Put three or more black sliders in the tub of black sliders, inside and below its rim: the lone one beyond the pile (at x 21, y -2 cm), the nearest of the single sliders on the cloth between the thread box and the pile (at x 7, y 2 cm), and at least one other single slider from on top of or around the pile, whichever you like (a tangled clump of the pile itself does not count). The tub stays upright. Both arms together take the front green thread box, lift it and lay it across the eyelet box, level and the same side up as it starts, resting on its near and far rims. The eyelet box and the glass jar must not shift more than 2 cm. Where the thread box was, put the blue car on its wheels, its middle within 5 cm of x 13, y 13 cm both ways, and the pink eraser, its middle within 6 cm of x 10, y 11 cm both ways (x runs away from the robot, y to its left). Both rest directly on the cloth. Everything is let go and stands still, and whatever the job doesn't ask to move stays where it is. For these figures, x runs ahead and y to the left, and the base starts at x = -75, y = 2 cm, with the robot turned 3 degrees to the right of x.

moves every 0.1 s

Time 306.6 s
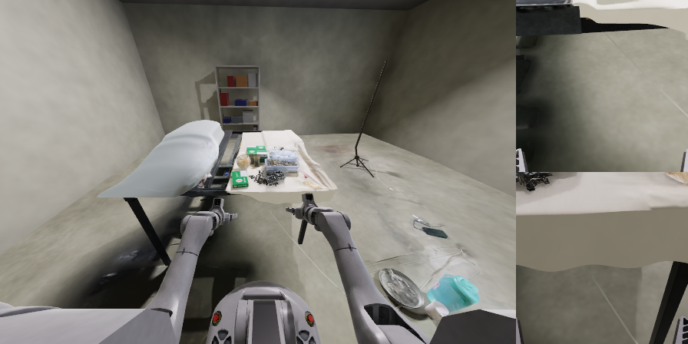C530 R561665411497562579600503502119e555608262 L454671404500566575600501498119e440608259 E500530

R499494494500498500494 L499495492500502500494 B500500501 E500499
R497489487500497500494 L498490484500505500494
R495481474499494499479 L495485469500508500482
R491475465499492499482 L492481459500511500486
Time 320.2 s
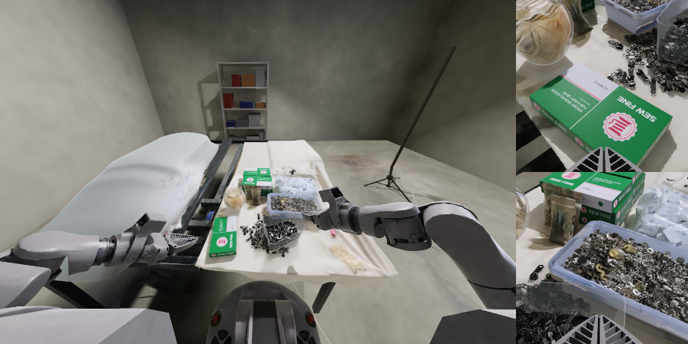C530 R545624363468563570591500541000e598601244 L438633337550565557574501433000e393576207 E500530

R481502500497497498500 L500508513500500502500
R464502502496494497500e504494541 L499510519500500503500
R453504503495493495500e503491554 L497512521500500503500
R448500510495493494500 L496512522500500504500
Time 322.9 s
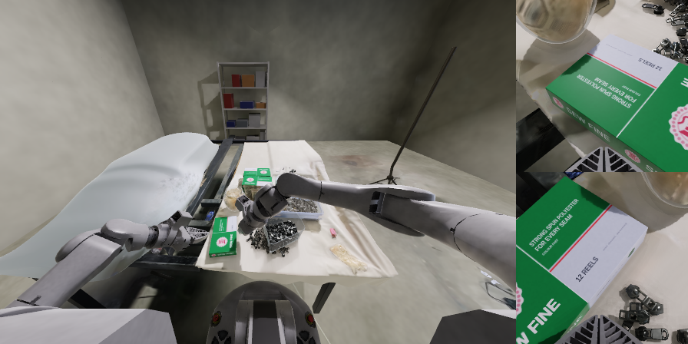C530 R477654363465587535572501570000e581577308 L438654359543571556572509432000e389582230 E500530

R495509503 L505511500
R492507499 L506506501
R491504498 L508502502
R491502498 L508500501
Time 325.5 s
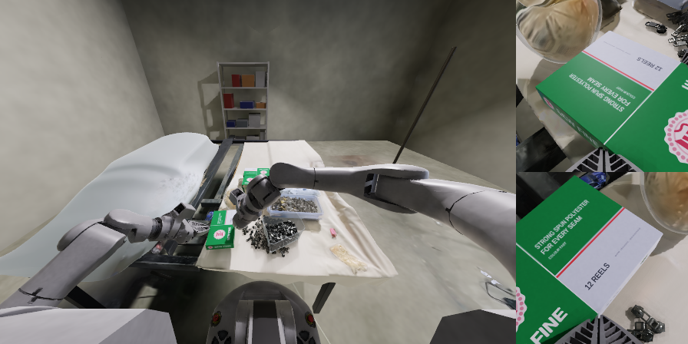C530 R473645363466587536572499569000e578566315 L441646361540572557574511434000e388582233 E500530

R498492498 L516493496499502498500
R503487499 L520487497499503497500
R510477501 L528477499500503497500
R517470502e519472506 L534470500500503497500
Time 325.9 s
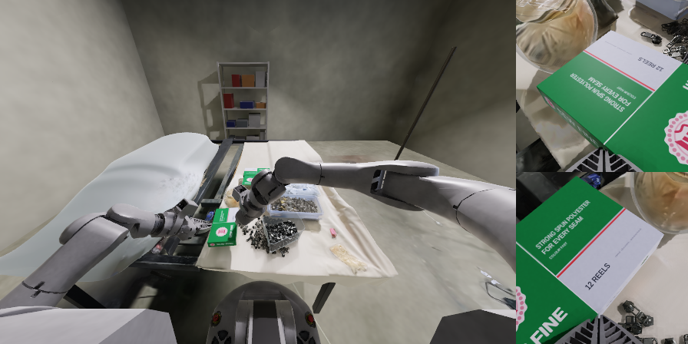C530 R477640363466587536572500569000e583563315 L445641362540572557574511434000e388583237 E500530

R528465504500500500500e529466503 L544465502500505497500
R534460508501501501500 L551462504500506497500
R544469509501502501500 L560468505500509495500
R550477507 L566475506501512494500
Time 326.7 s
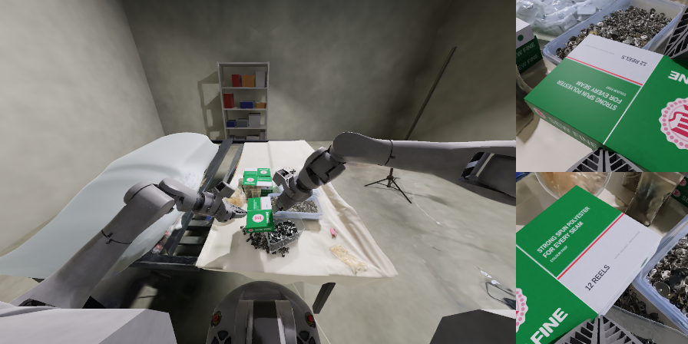C530 R518627370469587538576499565000e612548301 L487630369559568544556505418000e394585266 E500530

R554497509499502501500 L569488511501516492500e513496543
R553499510499503501500 L568489513500515492500e517494545
R550500514499503502500 L565487518501513492500
R550501516 L565486520501512493500
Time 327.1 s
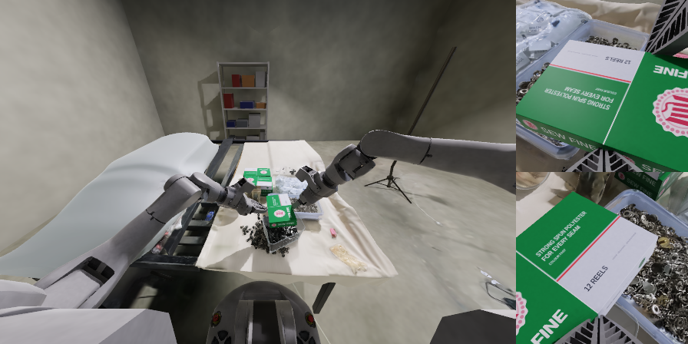C530 R538626375470587540578498562000e620546290 L507631375569564534543501410000e400584281 E500530

R548501519499502501500 L563487524501509495500
R545501522499502501500 L560486528501507496500
R543501525498502501500 L558486530501505496500
R541501527498502502500 L557487532502504497500
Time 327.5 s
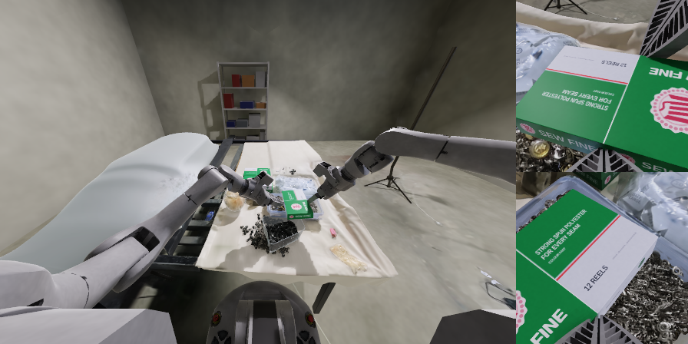C530 R562627387472587540580499559000e623546286 L531631388574562528535500406000e416581300 E500530

R536500527e497505504 L553489529501504497500
R531500525500501501500e496506506 L548489527501503498500
R525509518 L542494523501503498500
R521511517499501502500 L538497520501503498500
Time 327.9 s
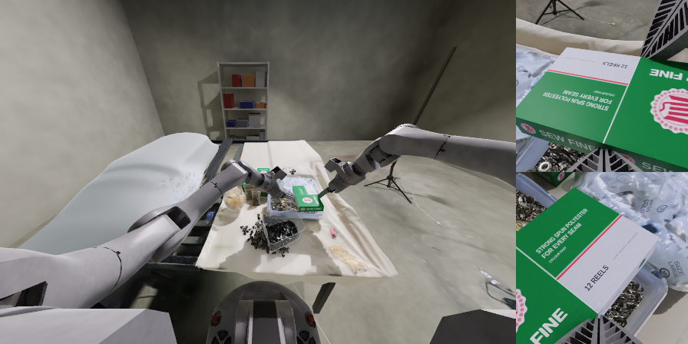C530 R578628397473587541582499557000e622547288 L546632399575561527533501406000e431575311 E500530

R509519511 L526509511
R501526506 L518517503
R494525501 L511518498
R492520499 L509514496
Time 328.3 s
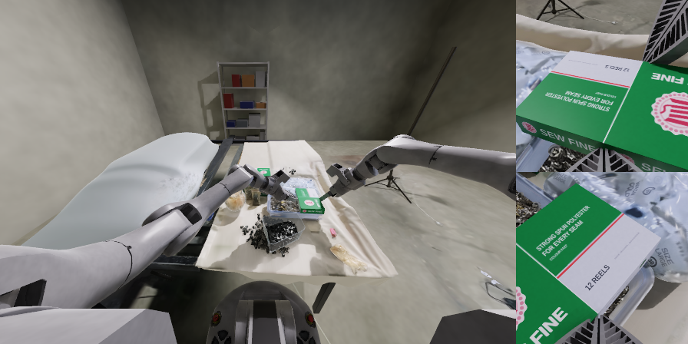C530 R582637399473587541583499556000e621550289 L550639403575561527533501405000e437573313 E500530

R491514499 L508509495
R492511499 L508506494
R494505500 L506502494
R496501500 L503499494
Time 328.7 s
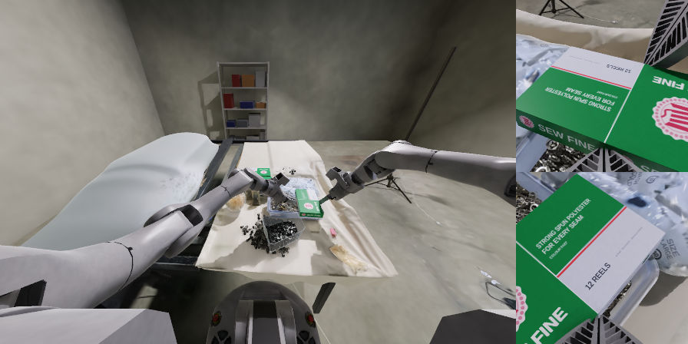C530 R582641399473587540582500557000e620551288 L550642403575561527533501405000e438574313 E500530

R501499500 L498498495
R506499500 L494497495
R510498500 L493496496
R512498501 L492496498
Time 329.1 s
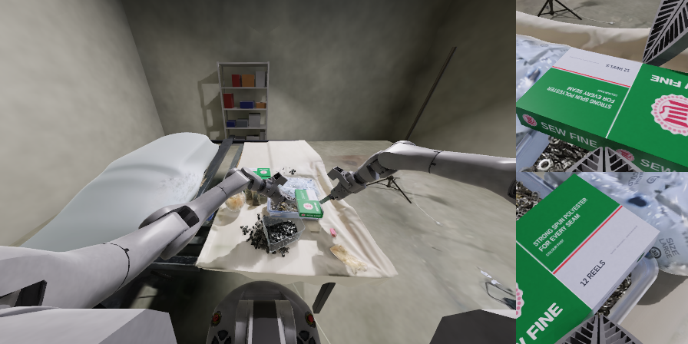C530 R583640399470587540582501558000e621551288 L548641402576560526531502405000e435575312 E500530

R509499501 L495498497
R505499501 L499500497
R503500501 L501500497
R502500501 L501499497
R502500501 L501499497
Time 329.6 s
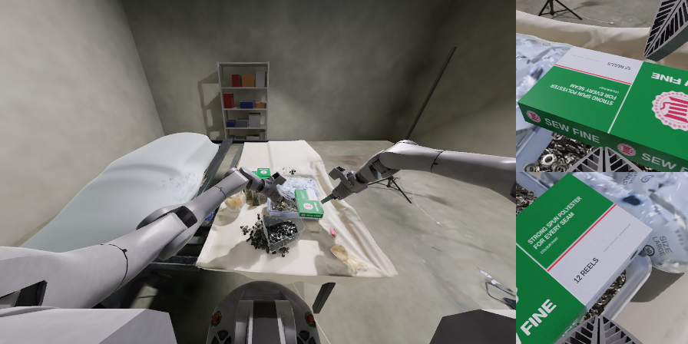C530 R584640399471587540582501558000e621551287 L546641402576560526531502405000e434575312 E500530

R502501500 L501500497
L501500498
hold
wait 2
R505493497 L496492498499499501500
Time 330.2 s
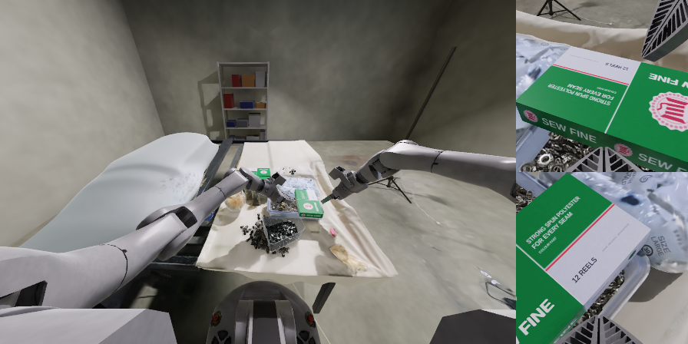C530 R585640399471587540582501558000e621551287 L547641401576560525531501405000e434575312 E500530

R509486494 L491484495498498503500
R512479490 L478478488496495507514
R513475489 L467473481495493509506
R512475492 L457483473495492511505
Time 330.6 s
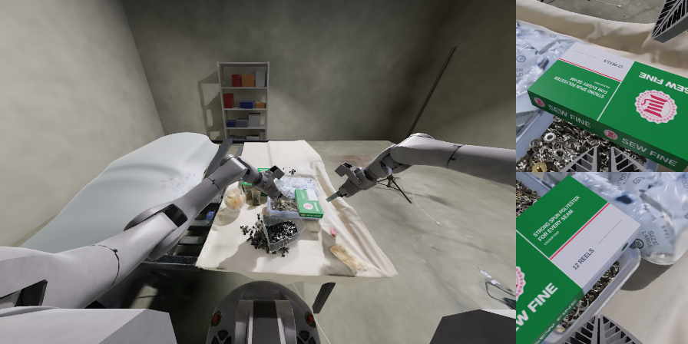C530 R589632395471587540582501558000e624548283 L537631394568569527538498408006e427574310 E500530

R511478493 L451497466494492512500
R506487496 L446504461494491512506
R502494499 L441504459494490513505
R500497500 L467504475496495508500
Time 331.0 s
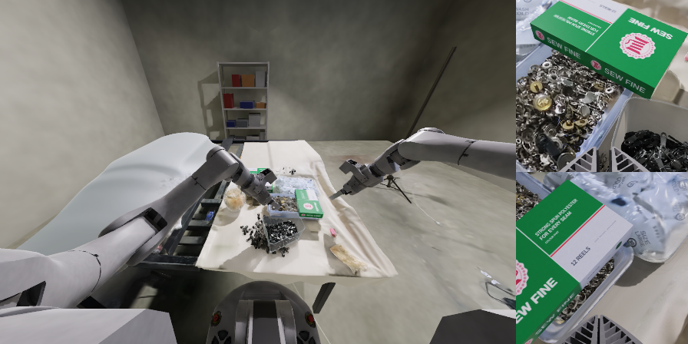C530 R591629393471587540582501558000e625546281 L522632380556579526547496412008e417572307 E500530

R500497500 L450501473496492511505e453436506
R500497500 L432499464494489515505e451430501
R500498500 L419499453492487518507e452427496
L407499444491485521505e454431491
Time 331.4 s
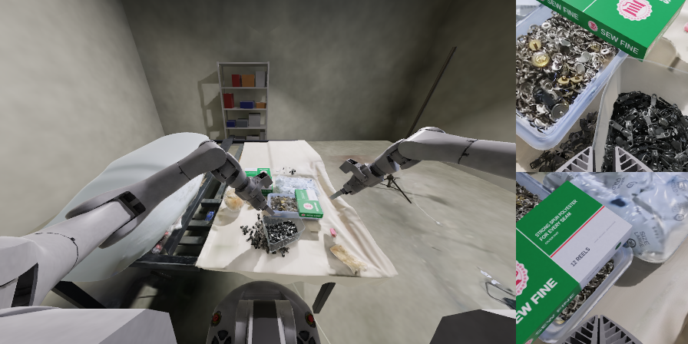C530 R591628394471587540582501558000e625546281 L512633371547585525552496415015e407558309 E500530

L404508442488485525506e468433497
L403517442485485528500e482434504
L414528453483488530500e507441519
L427537468482490531500e531451530
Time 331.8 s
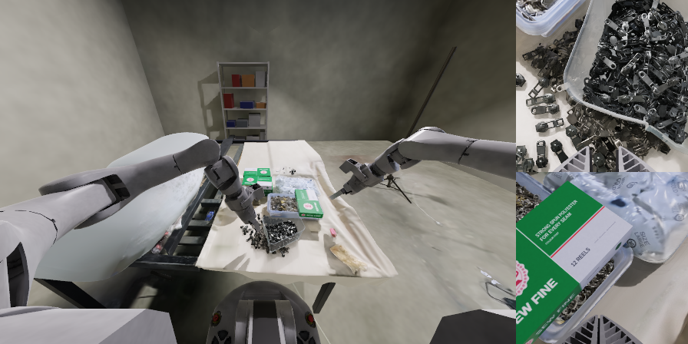C530 R591628393471587540582501558000e625546281 L492644353523597512560496420019e405545312 E500530

L448529489487493525500e539462530
L476513509495497515500e536475523
L496502511499499505500
L502499506
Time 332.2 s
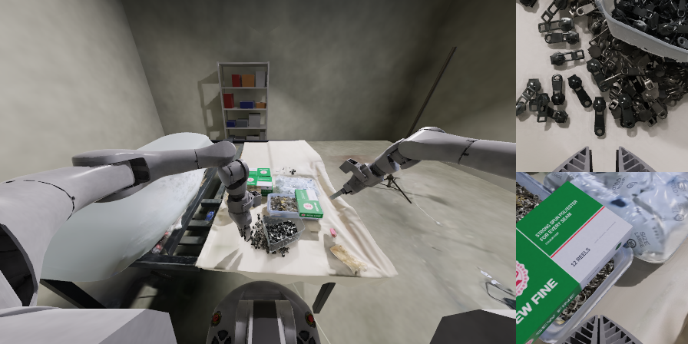C530 R591628393471587540582501558000e625546281 L482650352505600503564500423019e416536319 E500530

L499499503
L499499503
L499499503
L499499503
L499500502
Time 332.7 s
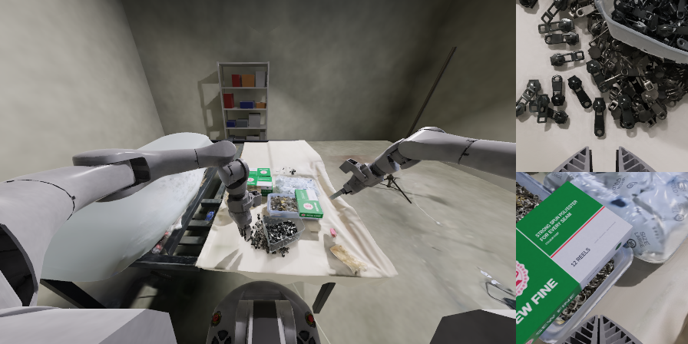C530 R591628393471587540582501558000e625546281 L483650353505600503564500423019e416536320 E500530

L499500502
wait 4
L500502501501501500500
L501504501
L503505499499502500500e505493503
L503505499e507489504
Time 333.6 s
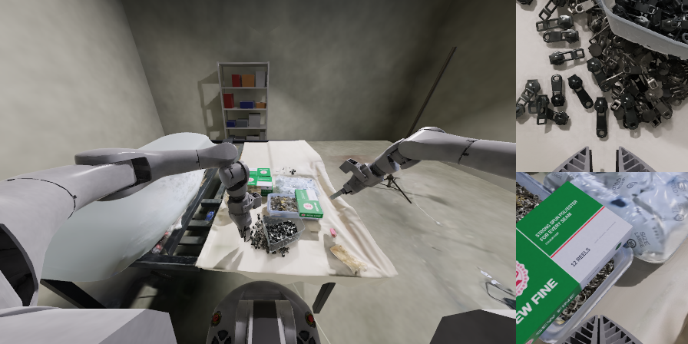C530 R591628393471587540582501558000e625546281 L482652353504600504563500422019e417535320 E500530

L503499503
L503500503
L503503501500501499500
L503505500e506488503
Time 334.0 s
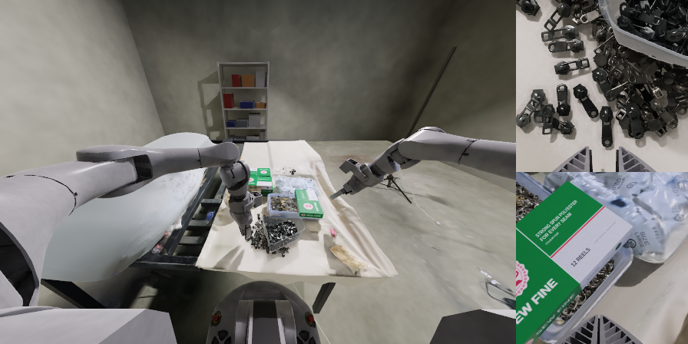C530 R591628393471587540582501558000e625546281 L483653354504600504562501422019e418533321 E500530

L502506498499502500500e508484504
L505496506
L504499503
L503503501500501500500
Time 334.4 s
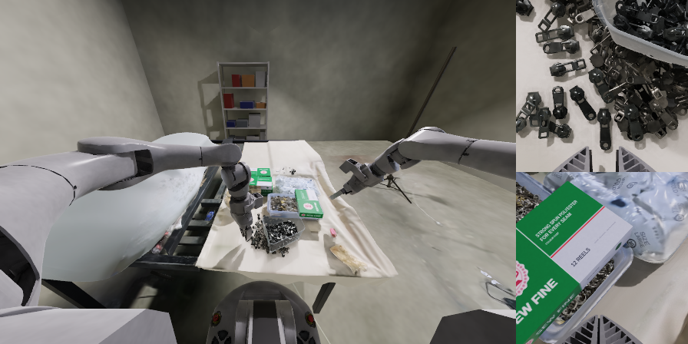C530 R591628393471587540582501558000e625546281 L483654355504600505561501420019e421530322 E500530

L503505500e508487503
L503506498499502499500e510484503
L505497506
L503499503
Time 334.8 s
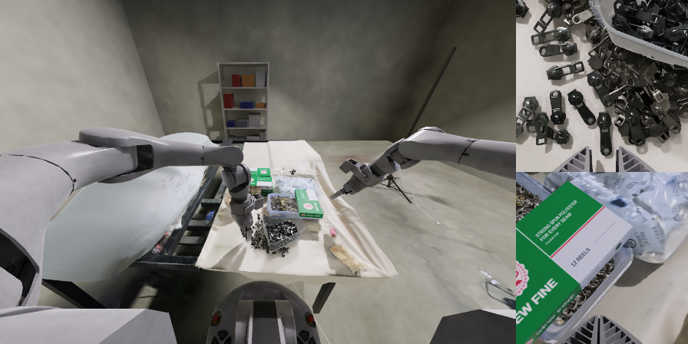C530 R591628393471587540582501558000e625546281 L484655355504600504559501419019e423526322 E500530

L502503499
L501505498e509490502
L501506497e510488502
L505499504
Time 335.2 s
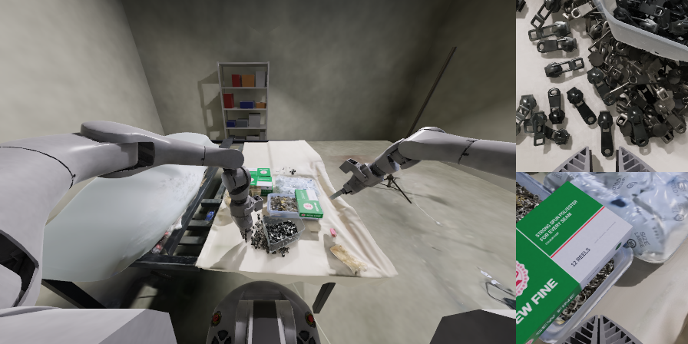C530 R591628393471587540582501558000e625546281 L484658355504600504559501419019e425523323 E500530

L504502500
L502505499
L501506498e508496502
L501507497e508494502
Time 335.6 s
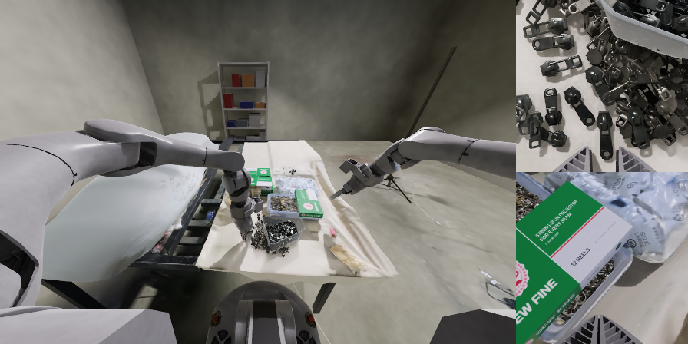C530 R591628393471587540582501558000e625546281 L483660355504600504559501419019e427523323 E500530

L504501501
L504501499
L502502498
L501503498
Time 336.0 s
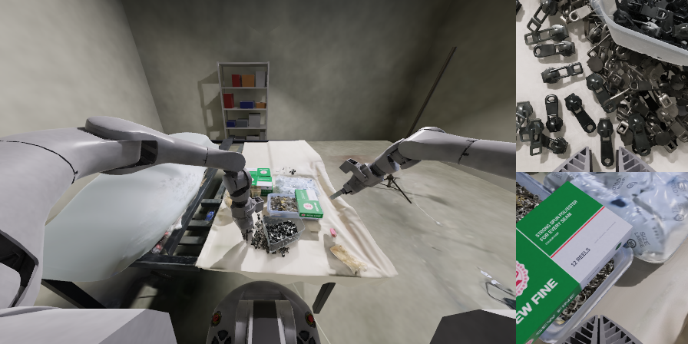C530 R591628393471587540582501558000e625546281 L484660356504600505559501419019e428522323 E500530

L501503498e505496501
L501503497e506495501
L500500500
hold
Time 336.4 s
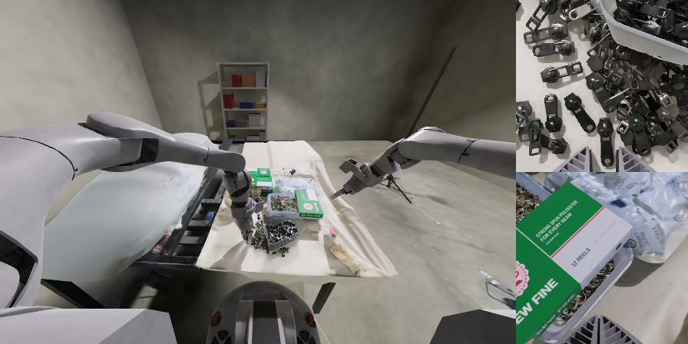C530 R591628394471587540582501558000e625546281 L484660356504600504559501419019e429521324 E500530

hold
hold
L500500499500500500482
L500500499500500500482
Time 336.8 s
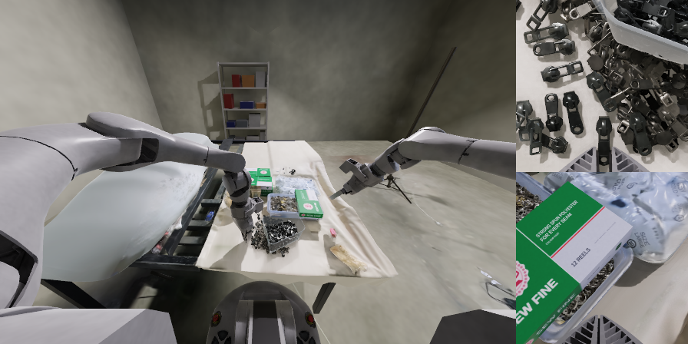C530 R591628394471587540582501558000e625546281 L484660356504600504559501419008e429520324 E500530

L501500500500500500493
L501500500500500500493
L500500499500500500493
L500501499
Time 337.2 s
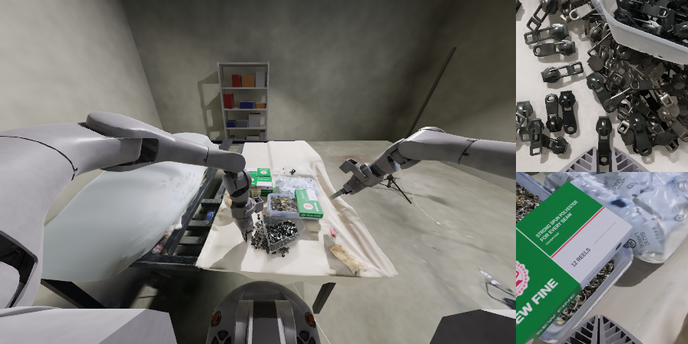C530 R591628394471587540582501558000e625546281 L484660356504600505559501419008e429520324 E500530

hold
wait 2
L500493499
L500485499500500499493
L497468501503501496493
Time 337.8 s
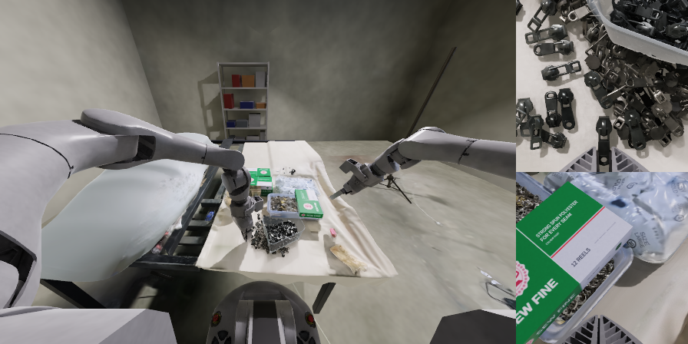C530 R591628394471587540582501558000e625546281 L484658355505600504559501419008e428519323 E500530

L497454502505502493493
L499446504506502491493
L502444506507503491493
L520457508507502492493
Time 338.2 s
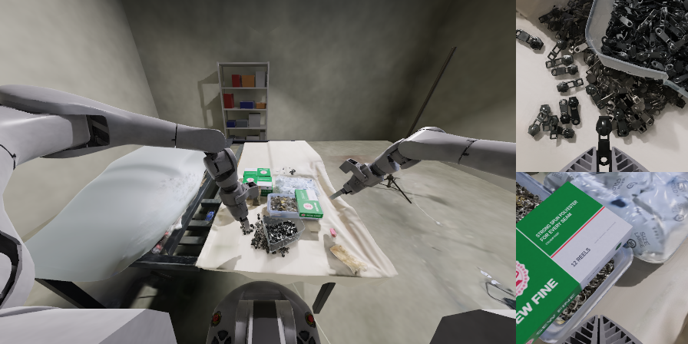C530 R591628394471587540582501558000e625546281 L485637355518598512556500417008e413509315 E500530

L536471508506502493493
L553486507505502493493
L562495507504502494493
L563501506503502495493
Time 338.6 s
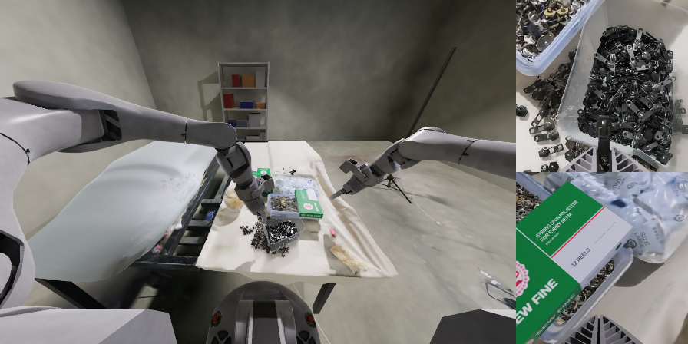C530 R591628394471587540582501558000e625546281 L503631358526595518554501416008e417507317 E500530

L563502506503502495493e533517517
L553513505503502496493e529524516
L541528501501502497493
L526535502
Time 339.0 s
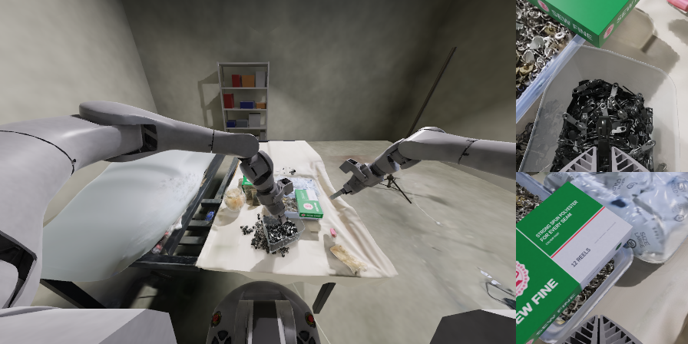C530 R591628394471587540582501558000e625546281 L525637362532592521553501415008e430516323 E500530

L515538502
L507533501
L505524500
L503513500
